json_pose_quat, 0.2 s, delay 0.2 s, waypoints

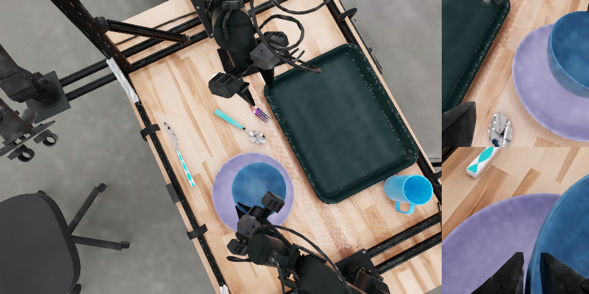R -215 -116 125, -23 68 -69, 87 46 17, 8. L -71 105 303, 12 -72 -69, -93 -32 17, 55. Camera -225 -14 832, 5 10 -99, 90 -44 0
{"right": {"position": [-0.215, -0.116, 0.125], "rotation": [0.288, -0.447, -0.804, -0.265], "gripper": 0.008}, "left": {"position": [-0.071, 0.105, 0.303], "rotation": [0.290, 0.768, -0.504, 0.270], "gripper": 0.055}}

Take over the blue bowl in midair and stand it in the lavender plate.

{"right": {"position": [-0.216, -0.136, 0.112], "rotation": [0.295, -0.440, -0.807, -0.263], "gripper": 0.000}, "left": {"position": [-0.071, 0.106, 0.303], "rotation": [0.289, 0.771, -0.501, 0.268], "gripper": 0.056}}
